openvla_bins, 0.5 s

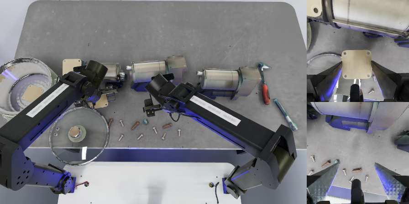R 46 13 786, -6 6 100, 98 -19 7, 83. L -214 -13 818, -7 13 99, 98 -18 9, 70. Camera 861, 0 -35 -94

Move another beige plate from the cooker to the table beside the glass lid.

128 128 128 128 128 128 241 170 133 162 128 128 130 160
